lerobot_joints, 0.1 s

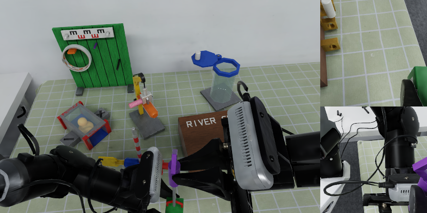R joints 44 66 -46 71 37 -87, 157 16 294, 10 91 -41, 99 -11 0, 15. L joints -27 88 -32 -78 49 129, 167 34 117, -10 -77 -63, -99 12 0, 34. Camera 18 34 588, 66 3 -75, -1 -100 -5
{"right_j1.pos": 43.9, "right_j2.pos": 66.2, "right_j3.pos": -45.9, "right_j4.pos": 71.1, "right_j5.pos": 36.5, "right_j6.pos": -87.1, "right_grip.pos": 16, "left_j1.pos": -26.7, "left_j2.pos": 87.7, "left_j3.pos": -31.9, "left_j4.pos": -78.4, "left_j5.pos": 48.8, "left_j6.pos": 128.8, "left_grip.pos": 34}

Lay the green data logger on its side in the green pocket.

{"right_j1.pos": 44.2, "right_j2.pos": 66.5, "right_j3.pos": -44.5, "right_j4.pos": 73.3, "right_j5.pos": 35.7, "right_j6.pos": -89.6, "right_grip.pos": 0, "left_j1.pos": -26.6, "left_j2.pos": 87.6, "left_j3.pos": -31.7, "left_j4.pos": -78.4, "left_j5.pos": 48.5, "left_j6.pos": 128.8, "left_grip.pos": 0}
